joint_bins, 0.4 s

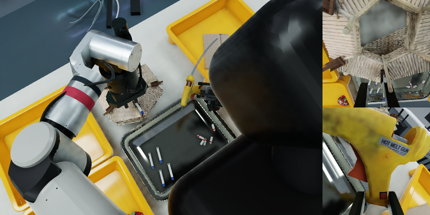R joints 5 -27 17 -113 -29 18 -140, 303 -155 86, 74 40 -54, 66 -60 46, 29. L joints -87 37 -64 -75 76 89 35, 377 74 153, -14 1 -99, -5 -100 0, 20. Camera 89 156 891, 28 -19 -94, -57 -82 0

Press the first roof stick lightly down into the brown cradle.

128 128 128 128 128 128 128 0 129 134 123 114 122 125 123 81
